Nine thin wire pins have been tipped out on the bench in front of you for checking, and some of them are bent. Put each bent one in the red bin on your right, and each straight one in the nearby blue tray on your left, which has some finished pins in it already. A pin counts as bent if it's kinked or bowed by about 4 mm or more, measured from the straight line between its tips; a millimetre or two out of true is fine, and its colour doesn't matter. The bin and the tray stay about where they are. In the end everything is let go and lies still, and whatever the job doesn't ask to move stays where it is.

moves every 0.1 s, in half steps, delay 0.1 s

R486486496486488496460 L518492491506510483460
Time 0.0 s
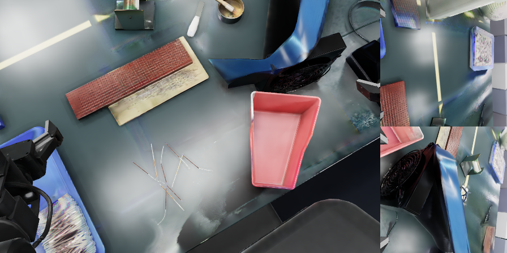C574 R584661331437558552564501577107e610641222 L416661296473559576594498535106e455657190

R475470493474478490460 L536484479513520467460
R461450495466466484460 L543476465520526452460
R452444493458460482460 L553474457523532442460
R450440494456456481460 L556476456517532440460e485492466
R452442493456458481460 L562478458513532440460e480492473
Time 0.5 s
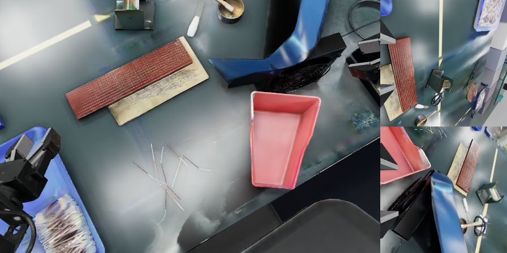C574 R576652328435575514544521587048e628630246 L430655290517548586590458506047e454657186

R454444494457458480469 L559498477488524459474
R456444495457458480482e515354657 L567516498465518479487
R453460487461466475493e492356635 L585522518447520495500e361440514
R456478481470474470500 L598532526431522501500e331408531
R464506474486486474500 L614550529411524507500e325388581
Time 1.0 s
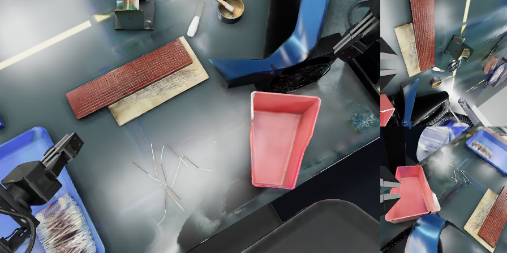C574 R563640323454580462520551584009e634599285 L446653290542550576578437499013e441651186

R477524478505502476500 L621570526393524512500e353384639
R478536472512508479500e484474524 L620580521385524519500e403388684
R474538470515508483500e486472520 L616580521383526523500e456396716
R478548472519512478500 L613582522387524529500e510406723
R475558464521516474500 L613578529396520533500e546392727
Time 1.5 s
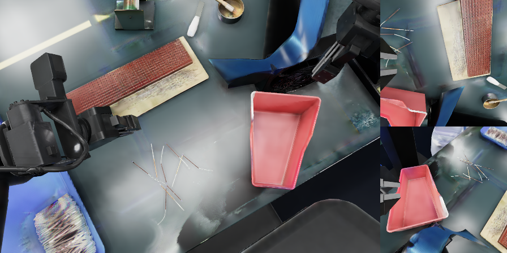C574 R556648316468588465530545585009e629588295 L472663298549585521581447525013e421634212

R468574450529520467500 L581602511436490543500e538440626
R461590437534524461500e476538524 L538628494475462557500e525498532
R456606424537528453500e468552525 L524626467499458548500
R458616412541534446500e460572530 L526612459509460542500
R468608412534534445500e456574528 L518586462508470530500
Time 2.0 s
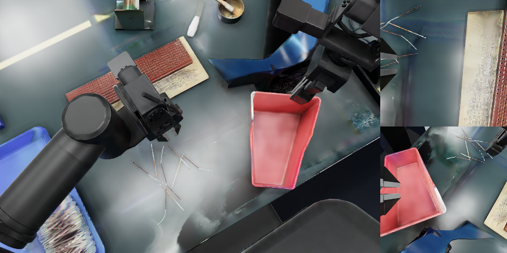C574 R547662310478596486544523587009e626593299 L485693299509600498578494563013e428629234

R484596413529530447500e454574527 L518564466504480520500e515516496
R503568428519522456500e464556521 L511532485502490510500e503498508
R510538445507510470500e477534511 L505508494
R505512471497500492500
hold
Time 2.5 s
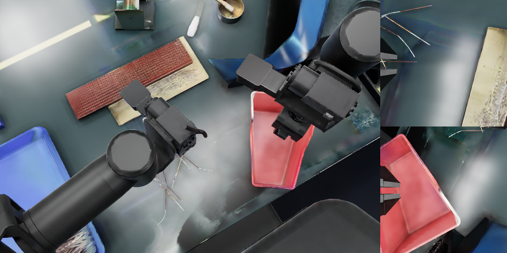C574 R545674299500600500558500582009e620602302 L487701294500600500572500569013e430633232

hold
hold
L499512497
L497522492
L497532492
L497536492e495486511
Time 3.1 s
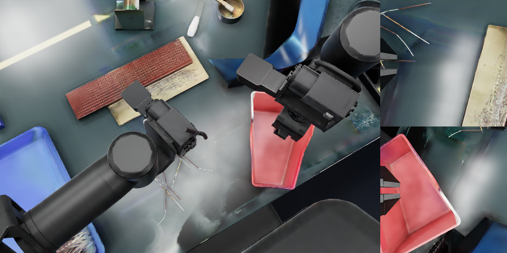C574 R545674299500600500558501582009e620602302 L487703294500600501572499569013e431633232

L498530495e494480517
L494520499
L498516499
L501512498
L499510497e498488510
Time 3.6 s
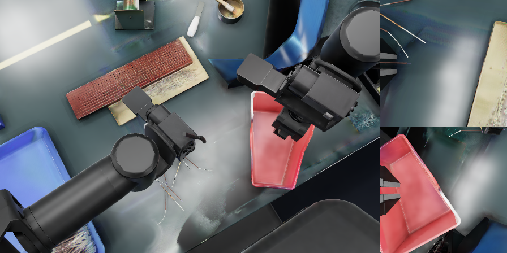C574 R545674299500600499558501582009e620602302 L487708294500600501572499569013e430631233

L497510496e496488509
L498510495
L498510495
L498510495
L498510495
L498510495
L498510495
L498510495
L498510495
L498510495
L498510495
L498510495
L497512492498500499495
L496514489497500501495
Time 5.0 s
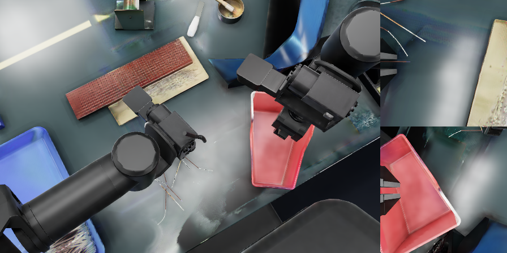C574 R545674299500600499558501582009e620602302 L487708294500600501573499569013e430629235

L495514491497500501495
L494508489497500501495
L496506489497500501495e490480511
L498508490498500499495e491478514
L499506493
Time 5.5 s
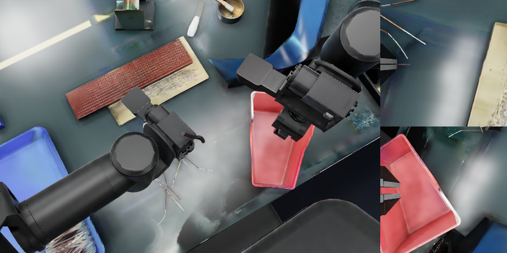C574 R545674299500600499558501582009e620602302 L487708294501600500572499569001e429627236

L499506493
L499494493
L499480493497500501507
L484462492e474466503
L471448491e461456497
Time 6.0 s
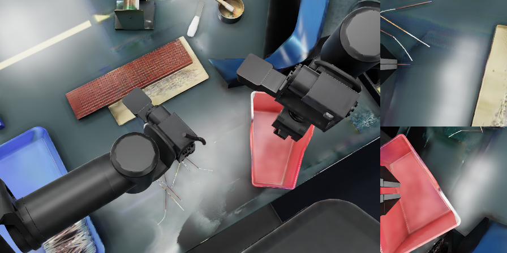C574 R545674299500600499558501582009e620602302 L487705292501600499573500569001e427625236

L473466496
L490490498
hold
hold
hold
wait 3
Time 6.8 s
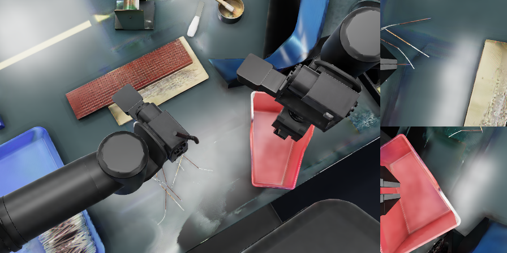C574 R545674299500600499558501582009e620602302 L484700291500600500573500569001e422620236

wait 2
R480502495 L466488497500502500500
R459506489 L432474495500504500500
R440518483500502500500 L391464497503506499500
R432528479 L376462497503508499500
R431536477500502500500e438538524 L360470496502508501500
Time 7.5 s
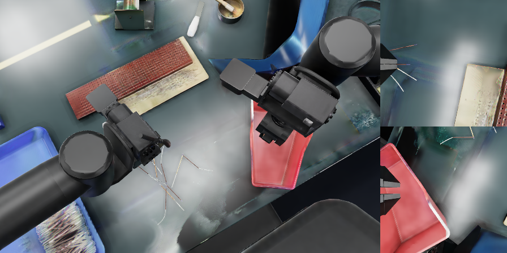C574 R536676296500600500559500581009e613609305 L468696289501600499576500565001e414614229

R433542478e438530524 L362476497504510502500
R438544482500502500500 L357486495502510501500
R439546480 L356494492502510501500
R439548480500504500500 L354506491501508503500
R440550478e434522513 L358516491501508503500
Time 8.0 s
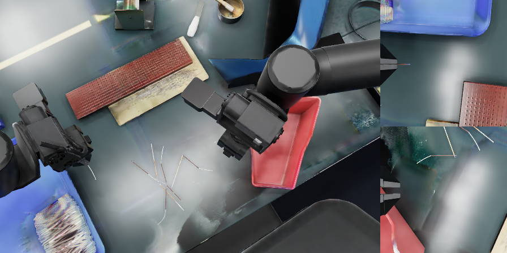C574 R518688291499600501562500579009e596619309 L430693286501600500583499556001e404603217

R442550477498504499500e433514515 L376536491
R443548484 L390552490499502502500
R444544483 L431554492e513526515
R446542483 L468550494e514530513
R458532485e449506505 L497532501499500497514
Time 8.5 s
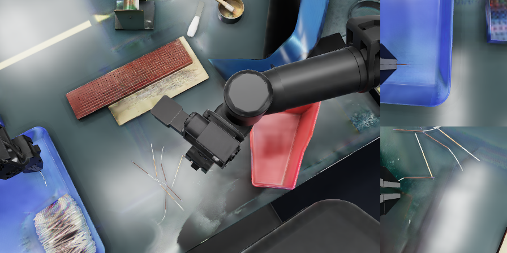C574 R505699287499600500563500578009e583624310 L407703284499600500585500553001e404604217

R471522486499502497500e459496507 L502514501501500498509
R486510498 L504504502501502498505
R494504499
hold
hold
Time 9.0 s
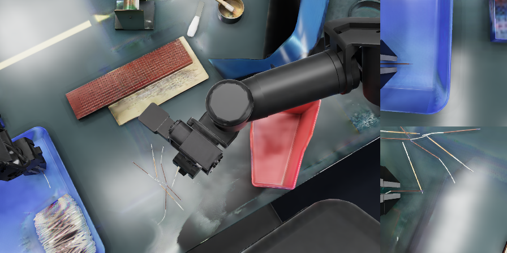C574 R500703285501600500564500577009e575625310 L407705284501600500585500553009e405606218

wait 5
R499512502
R499526506
R503528504
R504522497
R503516495e496492505
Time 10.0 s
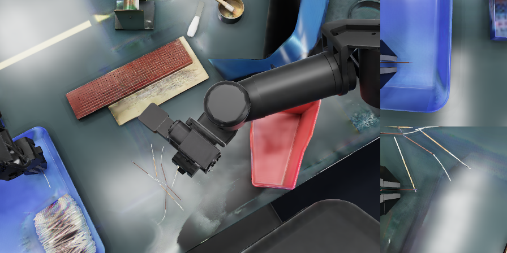C574 R499707286500600500564500577009e574626310 L407706284501600500585499553009e405606218

R502512496e496488509
R501504503
R502504501
R504504502500502500495
R504502502500502500495
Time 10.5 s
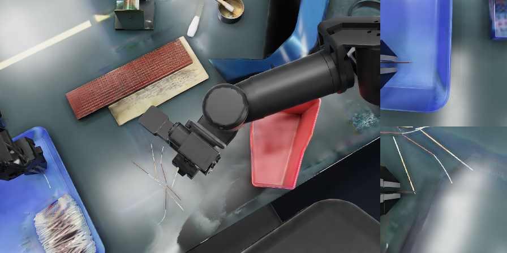C574 R499708286500600500564500577007e573625311 L407706284501600500585499553009e405606218

R504502500500500500495
R503500499e498486510
R503488499e499480513
R504474500
R515458505502500501507
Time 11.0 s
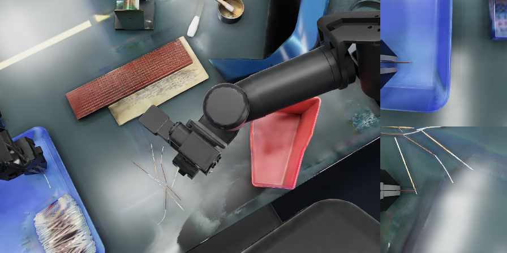C574 R500706285500600499564500577001e574622312 L407706284501600500585499553009e405606218

R527448508
R518466508
R504488506
hold
hold
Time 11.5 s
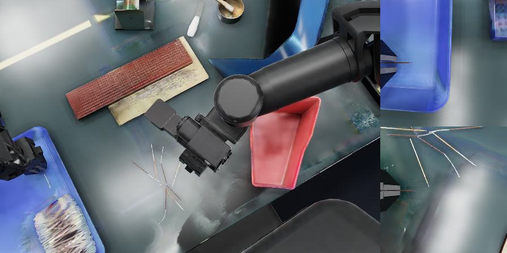C574 R503699287500600500564500577001e582619313 L407706284501600500585499553009e405605218

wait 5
R526476506501518503500 L518474500500506500500
R552452511505534504500 L535446501500514500500
R577448514508554506500 L569438504502524501500
R589448513509566509500 L598444502502532501500
R600462509510568507500 L622464500501540498500
R600472509511568505500 L622478500503542499500
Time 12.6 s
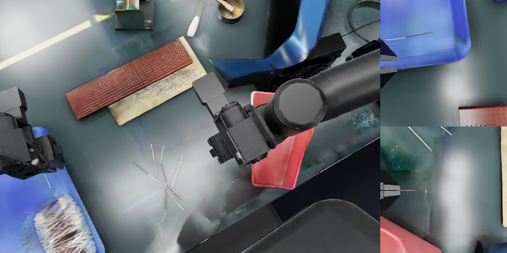C574 R519688292496599510591500542001e601615309 L424695283500600499594500535009e404603217

R607500508510568502500e586474454 L627492498502544501500e519524531
R611520512511568501500 L623500496500544500500e527530541
R596562503505548498500 L631510495499544497500
R571592496501528498500 L625514497500544500500
R546584497497514496500 L625522492500542500500
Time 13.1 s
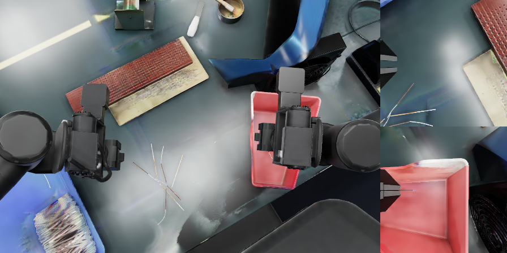C574 R542692297500598522599502490001e619610299 L456694283500600500600500497009e411608227

R525562494497504496500 L624526490498540499500
R507534494498500499514 L615530490498532499500
R503518493498500499508 L605534494499524502500e564544543
R500508496 L576530494499512502500e550542526
R501506494 L559524492
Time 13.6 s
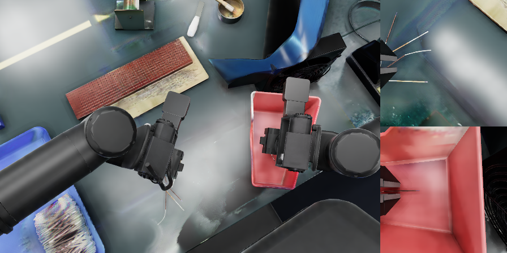C574 R546703298502598521599501486009e620613297 L484701282500600500595500469009e424615241

R501504494 L524512500
R501504494 L507504499
L496502500
hold
hold
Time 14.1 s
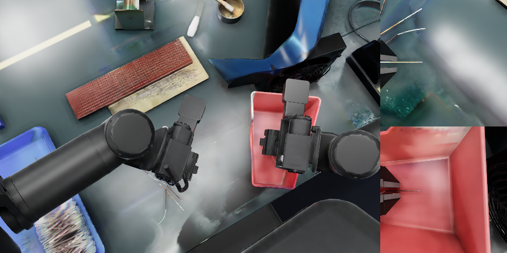C574 R546703297502598521599500486009e619613297 L490703282501600500595499468009e428619242

hold
L496516500
L495528502
L500528500
L504520497
L504514497
L502510496
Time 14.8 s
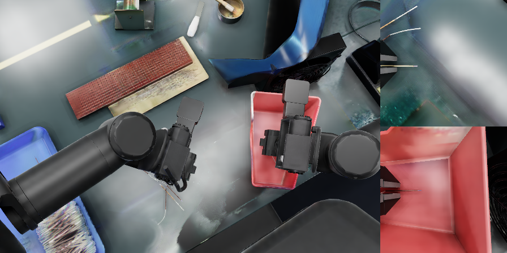C574 R546703297502598521599500486009e619613297 L489708282500600500595500469009e429620242

L503506499
L501506498
L501506498500498500495
L501504498500498500495
L500504496500500500495
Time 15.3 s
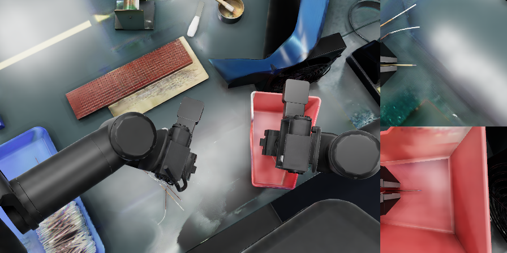C574 R546703297502598521599500486009e619613297 L489708283500600500595500469003e430621242

L500504496
L500492496
L498478495
L486458493498500499507
L470444497e468484483
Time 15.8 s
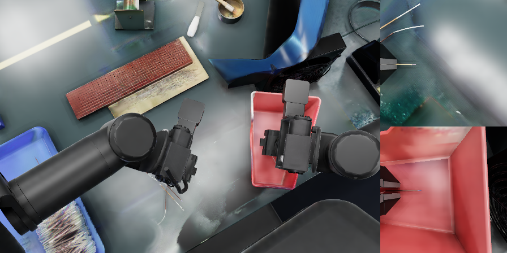C574 R546703297502598521599500486009e619613297 L489706281500600499595499468001e429620242

L478462505e478492485
L497486505
L503496499
L503496499
L503496499
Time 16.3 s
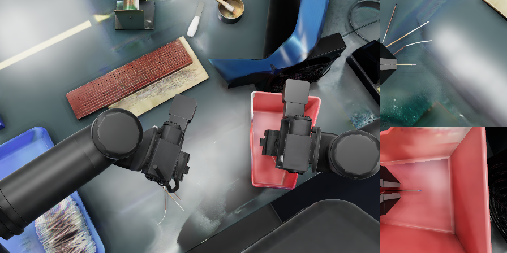C574 R546703297502598521599500486009e620613297 L485701281500600499595500469001e425618239

hold
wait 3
R493470497496498500505 L466486502500490500500
R485440491491496500505 L430472503500482500500
R450420483489492504500 L387466509502468501500
R426420470485488504500 L370464510504458502500
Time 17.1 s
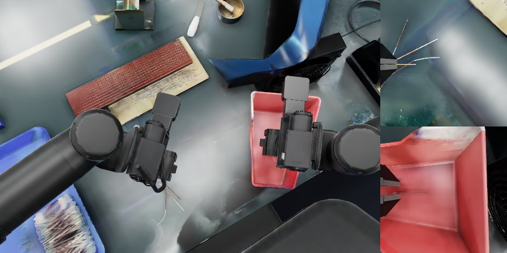C574 R545697294503599515599499488012e618612298 L476697280501600499597499477001e419616234

R401444456482488505500 L356472510501450503500
R391466453482488505500 L357476508502448501500
R390490448488492503500 L354486509502446501500
R390502453494496504500 L355494507502446501500
R394518444 L357506508502448501500e483496452
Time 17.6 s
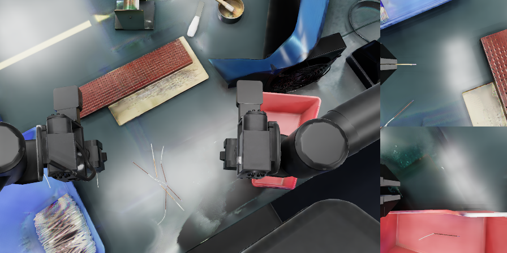C574 R518688280500600499600500496013e596623305 L438692282501600500596499526001e406609217

R397524447e349520526 L355514507501452503500e491502467
R402532445e356524505 L373538502500462500500
R402536450 L389554501500472500500
R409542453 L429556500497486501500
R418546453 L466550502
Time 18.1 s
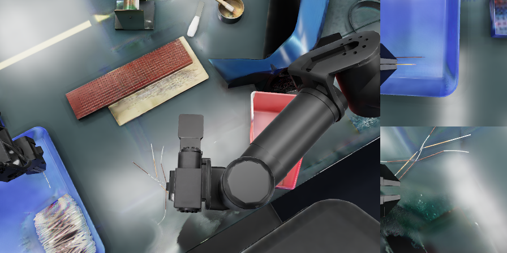C574 R494695268499600500600501497013e566630307 L409700283500600501585499553001e405609212

R442538464e423508475 L493532501500500500514
R459530474e438494486 L497516496500500500508
R478512496 L501506498500500500505
R493502501 L501504498
hold
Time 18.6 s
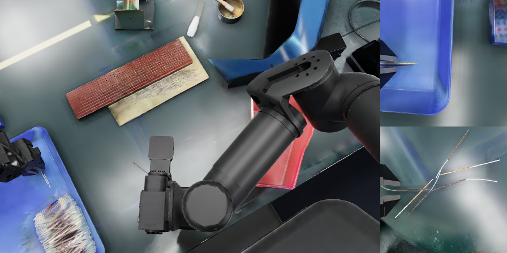C574 R483703260500600499600500497013e551633301 L406705283500600501584500554008e406611214

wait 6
R499514502
R499528502
R502528501
R504522497e485488504
R502514496e481482509
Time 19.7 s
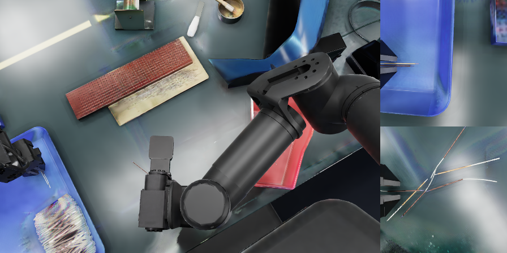C574 R483708260500600499600500496013e551633301 L406705283500600500584500554008e406611214

R498506504
R499504502502498501495
R499504502502498501495
R501504503501500498495
R502504501501500498495e489488506
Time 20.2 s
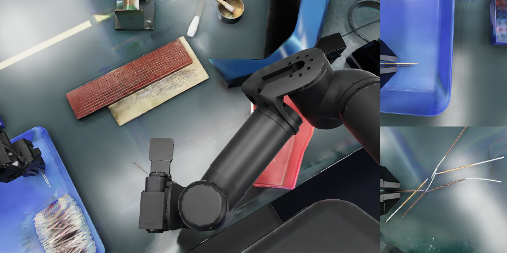C574 R483708261500600500600500497007e549631302 L406705283500600500584500554008e406611214

R500504500500500500495e488486507
R500500500
R500500500
hold
hold
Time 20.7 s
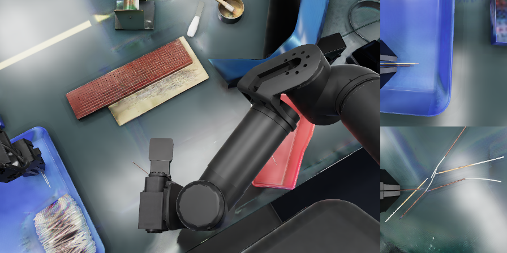C574 R483708261500600500600500497002e547629303 L406705283500600500584500554008e406611214

R500500500498502499507
hold
R499490502
R500478500
R512460508
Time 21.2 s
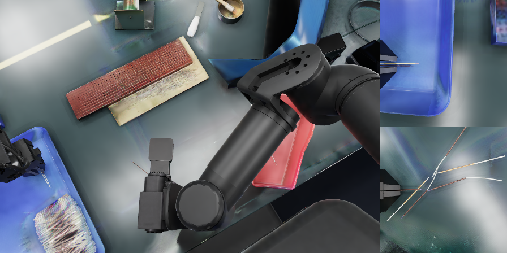C574 R483706260501600499600499497002e547628304 L406705283500600500584500554008e406611214

R523448517
R516466514e509472524
R502486505e497482512
hold
hold
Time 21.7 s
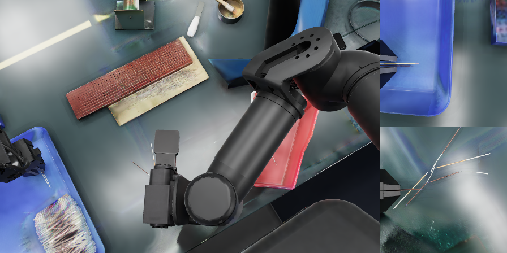C574 R486700263501600499600499496002e549624308 L406705283500600500584500554008e406611214

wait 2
R527482513502494501500 L520472496
R554464525504490502500 L538442489500498500500
R585454544504484500500 L576440480503494499500
R602450550506476501500e588418557 L604448471503492499500
R614456558509474500500e604406551 L629472461501496498500
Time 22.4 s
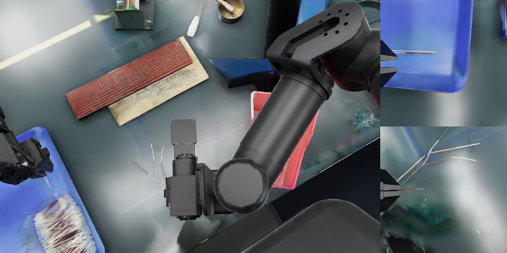C574 R498693268499600501600501506002e560616314 L418696280500600500582500557008e404610208

R616462559509472500500 L631484460501494498500
R620478561507474499500 L634496459499492497500
R621488561506476501500 L632502458501492498500
R620510561506480501500 L634510459501494498500
R617528557506482501500 L638516456499494497500
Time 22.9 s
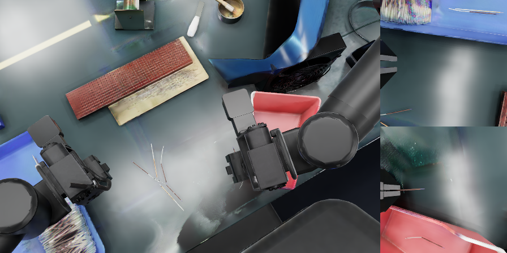C574 R527687282496600507595501532002e592596319 L450693271499600501577500564008e406617202

R595558547505492498500e609494447 L637522458499494497500
R575580537e563520461 L635526457499494497500
R547574518 L628530458
R528556506 L618532460497498496500e552550544
R509530500498498499514 L587528470e539528545
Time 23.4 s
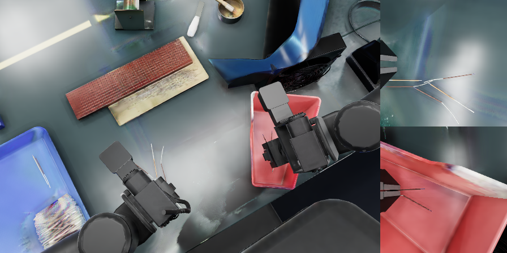C574 R545702291495599510593501537002e611594311 L486700260501600500572500569008e417632208

R505516498498498499507 L559522482
R503506499 L524512496
R503504499 L508506497
R503502499 L496502503
L496502503
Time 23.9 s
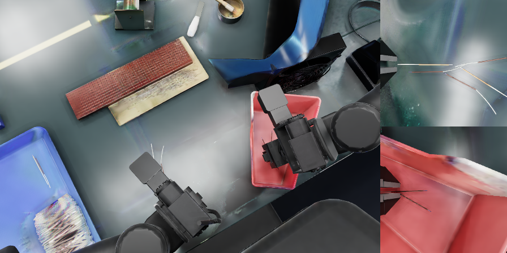C574 R546704291495599509593501538008e610595311 L494703258501600500573500568008e422636213

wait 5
L500512500502498501500
L502526501
L504528497
L503520499e498488523
L503514499e495482529
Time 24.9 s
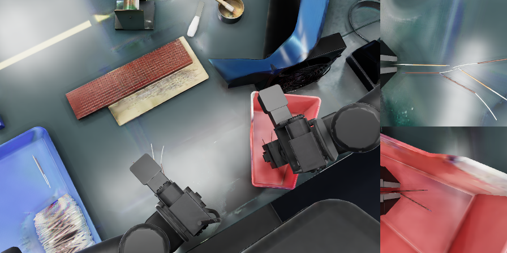C574 R546704291496599509593501538008e610595311 L494708258501600500572499569008e423637214

L496508503
L492504507
L485504513
L486504511499498502495e491478524
L488504507499498502495e492476527
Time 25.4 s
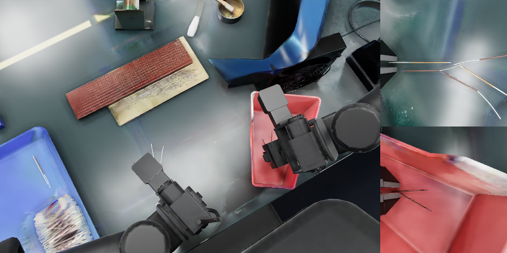C574 R546704291496599509593501538008e610595311 L494708259501600500573499569007e422634217

L491504505501500503495
L495504502
L496490500
L496476500e489474524
L482458500502500501507e475458521
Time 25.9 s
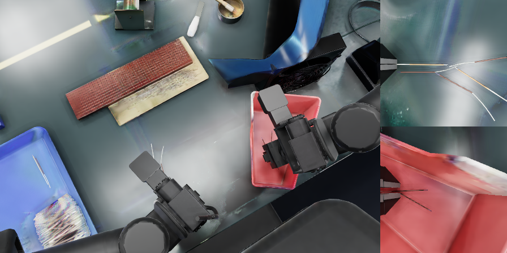C574 R546704291496599509593501538008e610595311 L492707259500600500572500569001e421631220

L470446503
L475468502
L492488503
hold
hold
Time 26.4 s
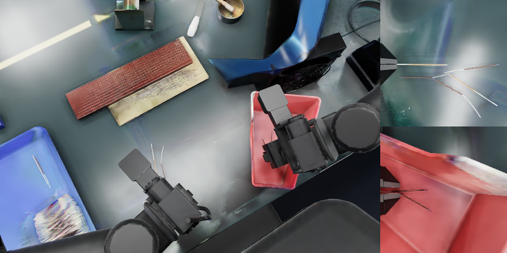C574 R546704291496599509593501538008e610595311 L489700259500600501572500569001e416624221

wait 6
R495472497500500500505 L466484506500502500500
R486446496500500500505 L434468513
R456426490499496502500 L396460529502506501500
R434420485499492502500 L376458533502510501500e438408449
R409440477499484502500 L360464538504508502500e449412445
R396462471499480502500e399518545 L357472537504510502500
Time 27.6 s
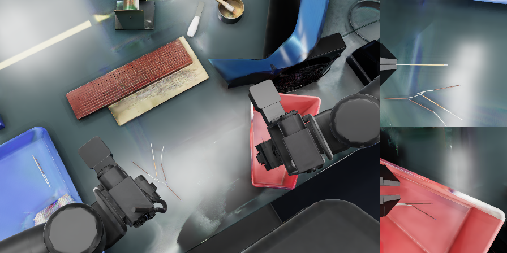C574 R538691287497600507591500541012e606592313 L468692263501600499577499564001e405610212

R392486467497478501500e386530540 L356484534501508503500
R392504462494476499500 L355490536501508503500
R394518466496476498500 L359508533502508501500
R396524467496476498500 L359522531502508501500
R400532464495476497500 L378548525
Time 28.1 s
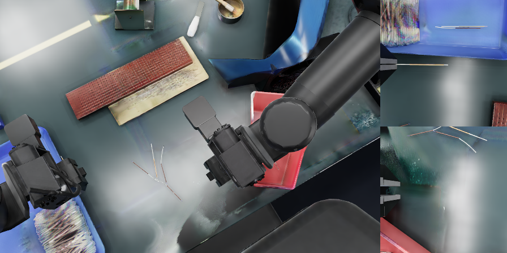C574 R510691278499600502580500560012e575598321 L429691272502600501584498554001e400599204

R398536468496478498500e394542486 L400568519498504504500e511526527
R408540470498484499500e409546477 L444568507e512534526
R420544469496488498500 L478558501
R440536476498492499500 L496536498498500499514
R455526483 L502520496498500499508
